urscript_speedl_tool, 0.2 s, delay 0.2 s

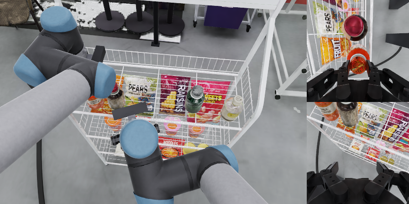R -63 691 256, -12 92 37, 96 0 29, 85. L -232 673 432, 0 100 0, -14 0 -99, 36. Camera 1071, -1 88 47, 100 1 0

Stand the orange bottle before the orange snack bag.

speedl(in_tool([0.000, 0.000, 0.000, 0.00, 0.00, 0.00]), a=5) # right
rq_move(0) # right
speedl(in_tool([-0.001, -0.003, -0.055, 0.00, 0.00, 0.00]), a=5) # left
rq_move(255) # left
